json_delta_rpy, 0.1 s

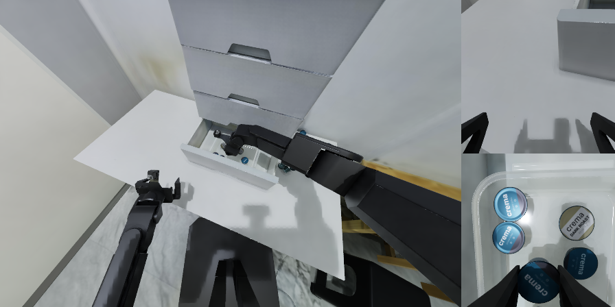R 568 15 88, 13 28 -95, 93 -36 2, 35. L 393 275 141, 84 9 -54, 1 -99 -15, 99. Base. Camera 214 24 655, 51 -3 -86, 0 -100 3

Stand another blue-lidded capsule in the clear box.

{"right": {"position": {"x": -0.6, "y": 0.8, "z": -5.9}, "rotation": {"roll": 0.2, "pitch": 0.1, "yaw": 0.4}, "grip": 0.31}}
